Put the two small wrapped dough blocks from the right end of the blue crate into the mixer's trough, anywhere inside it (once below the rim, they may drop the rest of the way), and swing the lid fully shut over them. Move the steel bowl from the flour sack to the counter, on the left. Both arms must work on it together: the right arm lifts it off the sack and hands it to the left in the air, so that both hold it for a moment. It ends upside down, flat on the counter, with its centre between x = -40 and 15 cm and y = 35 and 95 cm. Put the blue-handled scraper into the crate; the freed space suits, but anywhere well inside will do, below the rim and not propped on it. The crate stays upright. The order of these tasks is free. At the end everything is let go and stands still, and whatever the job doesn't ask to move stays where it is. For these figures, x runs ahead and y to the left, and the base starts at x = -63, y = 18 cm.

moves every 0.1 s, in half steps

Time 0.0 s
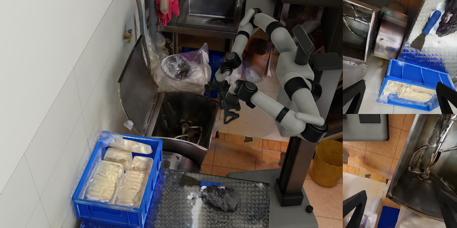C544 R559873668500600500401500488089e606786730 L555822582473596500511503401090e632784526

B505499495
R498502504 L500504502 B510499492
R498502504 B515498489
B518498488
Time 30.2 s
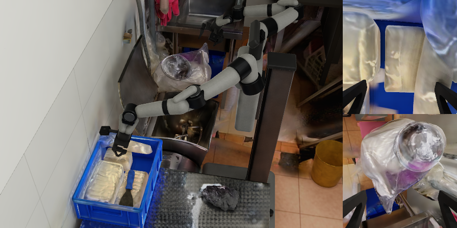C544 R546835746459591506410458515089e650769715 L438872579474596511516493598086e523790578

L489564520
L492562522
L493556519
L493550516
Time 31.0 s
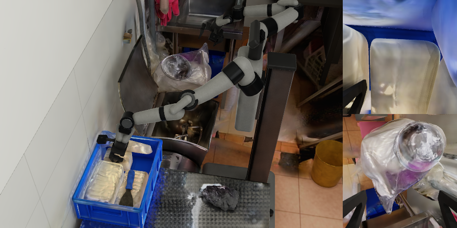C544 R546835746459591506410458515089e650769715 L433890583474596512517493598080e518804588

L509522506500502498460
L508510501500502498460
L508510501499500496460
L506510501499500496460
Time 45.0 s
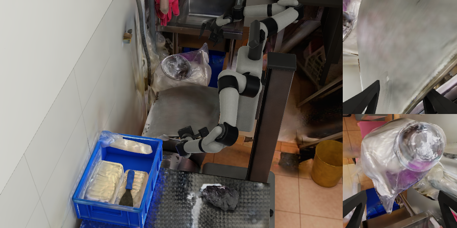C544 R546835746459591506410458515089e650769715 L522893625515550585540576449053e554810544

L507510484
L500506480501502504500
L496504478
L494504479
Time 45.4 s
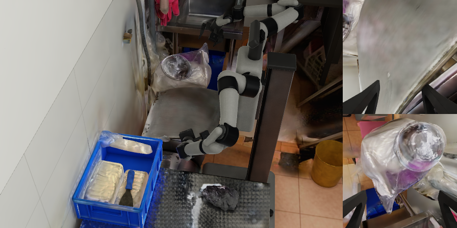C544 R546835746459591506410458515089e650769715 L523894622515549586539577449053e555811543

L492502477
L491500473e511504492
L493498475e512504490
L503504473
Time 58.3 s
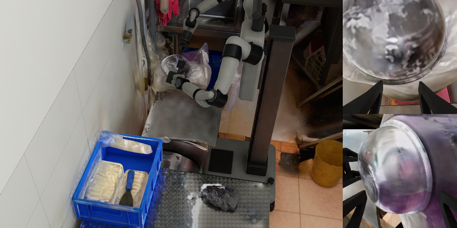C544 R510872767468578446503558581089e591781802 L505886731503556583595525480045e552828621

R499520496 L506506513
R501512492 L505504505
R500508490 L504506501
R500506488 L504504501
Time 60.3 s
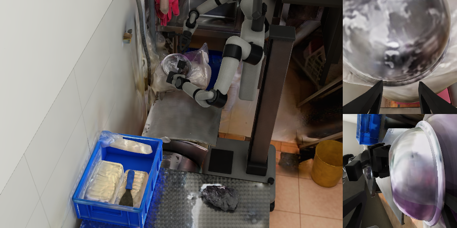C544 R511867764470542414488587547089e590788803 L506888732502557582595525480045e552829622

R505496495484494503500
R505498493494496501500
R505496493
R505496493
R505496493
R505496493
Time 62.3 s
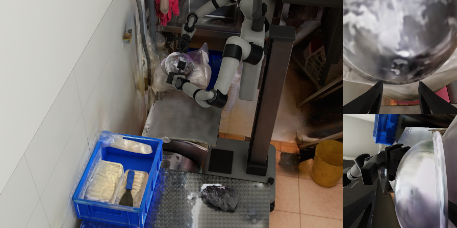C544 R510864752473530409484592535064e587791803 L506888731503557582595525480045e552829621

R494506481500500500460 L497496494
R498506490500500498462 L495496497
R498506500502502498475 L495496497
R501512506504502497492 L496494499
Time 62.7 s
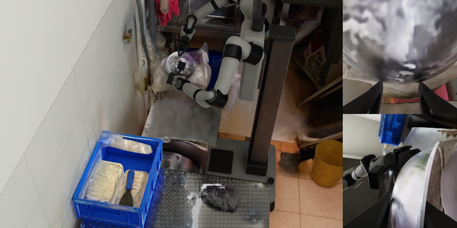C544 R509862748474526407482593531027e586792802 L506888730503557582595524480045e552829621

R503518516508504497495 L496492501
R503520516508504497495 L498494500
R503518516508504497495 L498494500
R502500514506502497480 L498484488
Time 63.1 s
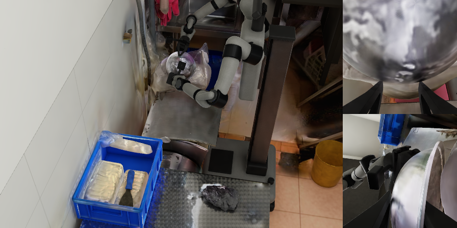C544 R509862748473527407483593532027e586791802 L506888730503557582595524480045e552828620

R502482514506502499490 L497476474
R503464516506502499490 L497470462500500500500
R502452520506502499476 L491472451
R495444529506506501478 L490472443492504503500
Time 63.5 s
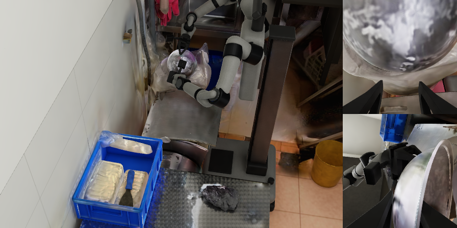C544 R510856746476527407485594531022e588788802 L507881724504555583594525478045e554822616

R491442528507506503479 L490470445491506506500
R490442524505504503480 L491466459493508507500
R489440520505504503481 L492470467494510509500
R489436518505504505482 L495478474494510509500
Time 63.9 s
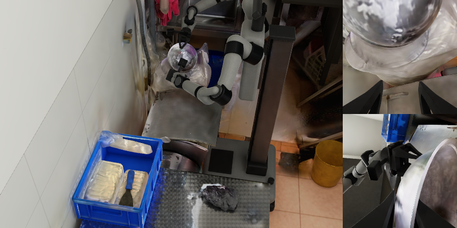C544 R511848748476529407486594532017e590783802 L507875719507558581592528472045e554815612

R488434512503504506484 L494482479492510510500
R491442508504500509487 L494474477490514512500
R494448503504494513489 L493464475489518516500
R496460501509482529491 L491454473489522520500
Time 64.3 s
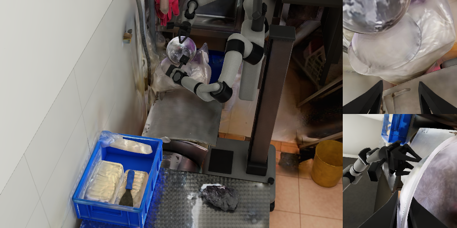C544 R510840750476532408480591537009e594778802 L508867716513562578584534459045e554809610

R501466492510472543492 L491454471487524521500
R503476481509466551492 L491454471487524521500
R506480477510462553492 L491452471487522521500
R508486476510460553492 L493454473487522521500
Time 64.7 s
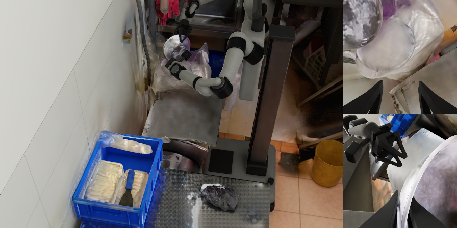C544 R511838749484536408443573539009e595777802 L508856713518568571570542442045e554802609

R512492476507458552492 L493454473487524521500
R514500475509458549492 L493452473487524521505
R514502475509458551492 L493452473487522521505
R514500475509456551492 L491452471487522521505
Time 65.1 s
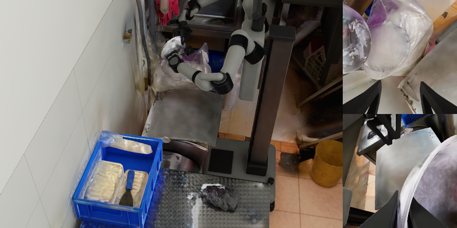C544 R512841747495543410413543525009e595779803 L509846709521575563552546428049e554796609

R516502475511456549492 L491452473487524521500
R516504475511458549492 L491452473487522521500
R515502473511456551492e497520507 L489452474489522520500
R514504475511456551492 L489452472489520520500e500484500
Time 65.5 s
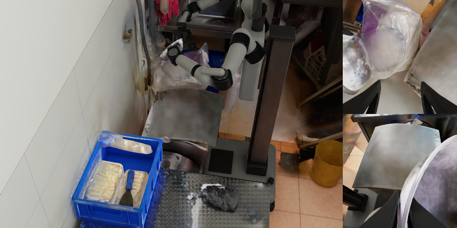C544 R514844745502552415400507502009e595782804 L510835705521582553531546417050e554791609

R516508475511458549492 L487452474489520518500
R515512481513460548492 L494464481492516512505
R510506478513460550492 L495476485494510509505
R508502474513458550492 L488486490497502507500
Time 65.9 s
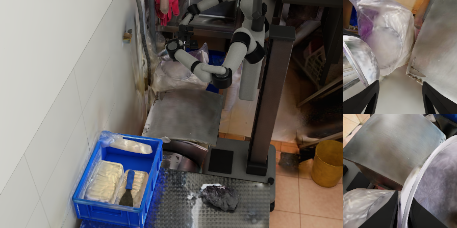C544 R516848744504563423407474475009e594784804 L510829702520586547517544412054e554789609

R509506470513458550492 L489494494
R509506472511458551492 L491500494
R509506472511458551492 L491502494
R508504474512462545492 L491502494
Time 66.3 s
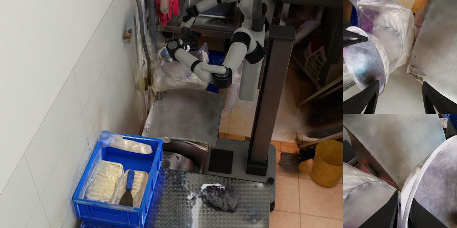C544 R518851742500571430427452451009e593786804 L510828702519586547516544412054e554788609

R508502474509466541492 L491502494
R504498479505474530492 L493502495
R505496483504482520492 L495500497
R503494485502490510492
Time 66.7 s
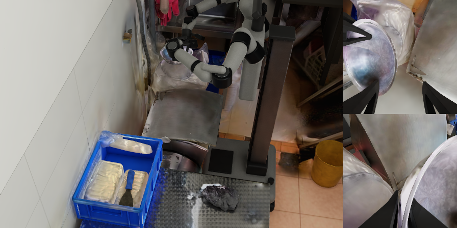C544 R518853740496575434448442437009e592787805 L509828702519586547517544412054e554788609

R503490485499494504492
R500490490
R500490490
R500490490
R501490492
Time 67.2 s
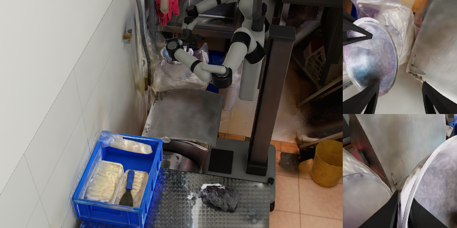C544 R519853739495575434450441437009e592787805 L509828702519586547517544412054e554788609

R501494494
R501496496
R501498496
R501498496
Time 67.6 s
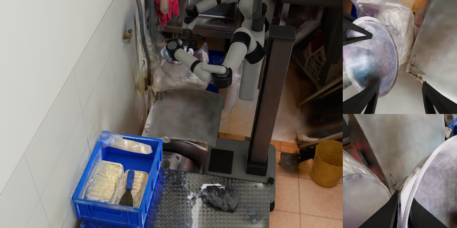C544 R519852739496575434451441436009e592787805 L509828702519586547517544412054e554788609

hold
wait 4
L499510506503500506500
L498520511504500513500
L501538516509500527500
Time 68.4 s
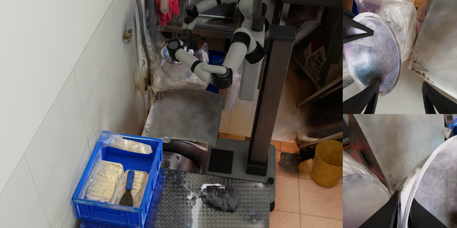C544 R519852738496575434451441436009e592787805 L508829703514586548515546413054e554788609

L504552520513500536500
L504556520510500531500
L504552520506500521500
L505550528504500509500
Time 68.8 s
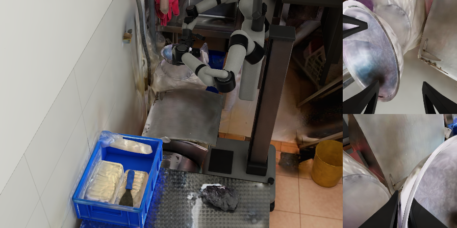C544 R519852738496575434451441436009e592787805 L507838707495584554504554416054e557792606

L506550531
L507552537
L505552538e479538520
L501550530e481530520
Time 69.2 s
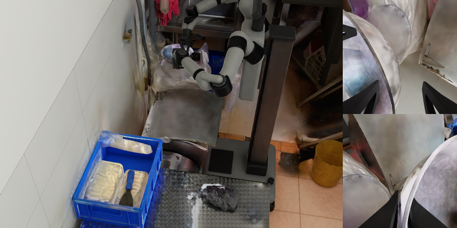C544 R519852738496575434451441436009e592787805 L507848712494584554505554416054e554800609

L499540529
L498516521503502504460
L504510511502502500460
L505506503502502500460
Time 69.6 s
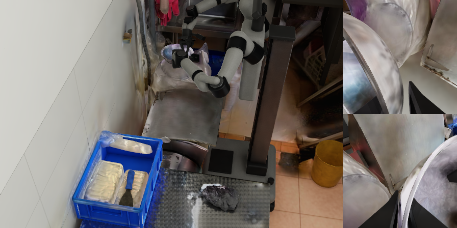C544 R519852738496575434451441436009e592787805 L506852716494584554504555416017e551803611

L505504503502502500481
L504506501500500500489
L506504501500502500489
L506504501500502500489
L504504499
L504504499
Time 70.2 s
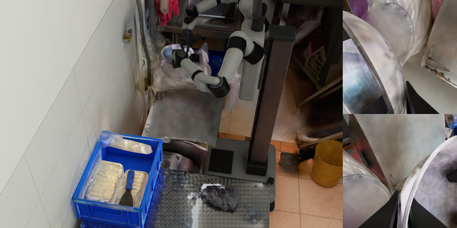C544 R519852738496575434451441436009e592787805 L506852716494583555504555417012e551803611

L502502500
hold
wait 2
R500500500500500500540
R500500500500500500540
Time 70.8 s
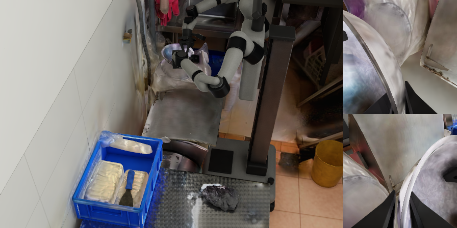C544 R519852738497574433451441436027e592787805 L506853715494584553503554416010e551803611

R498502502502500502538 L503496504504498497492
R498504502502500502517 L497494505504498499492
R498504502502500500505 L499496504502498500492
R498504502 L498498502
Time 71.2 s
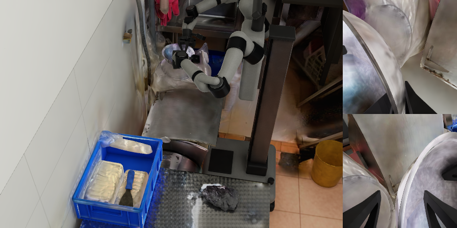C544 R519852738496574433451440436053e592787805 L507853716494584554503555416010e552803611

hold
hold
R502488512
R502474524
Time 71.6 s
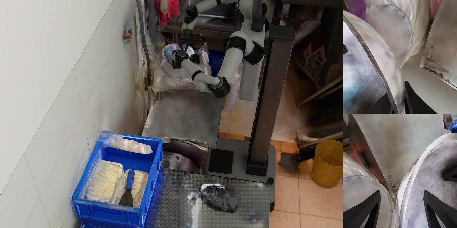C544 R519851738497574433451441436053e593786805 L507853716494584554504555416010e552803611

R502450546
R500434565
R501428573 L503496473492500499492
R503428571 L509494448484500501492
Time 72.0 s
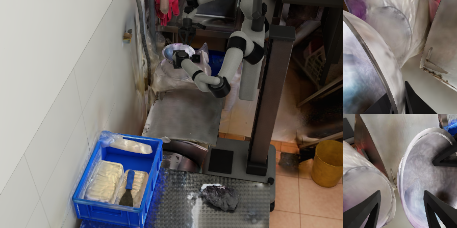C544 R520839749497574433451441436053e596781805 L508853714495585553504553415010e553801610

R504442556 L510490411472502503492
R502456542 L513486390468502504492e548406471
R504478522 L515484371462500505492e560396473
R502490510 L517482361460500503492
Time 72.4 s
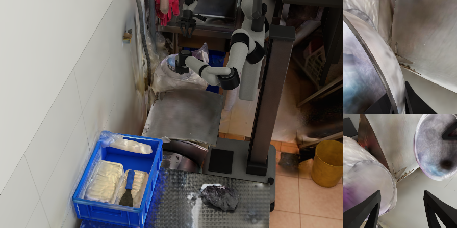C544 R520832755497575433451441436053e598778804 L511850692494594533503533406010e562785605

R503496504 L521482358458502504492
R503496504 L521484358458500504492
R503496504 L523484360458500502492
R503496504 L521484360458500502492
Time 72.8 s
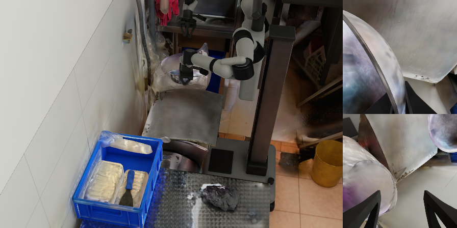C544 R520832756497575434451441436053e598778804 L516847665493600505501505400010e575771603

R501498504 L519486360458500502492
L515490357456502502492
L510494354454502504492
L508496352454500504492
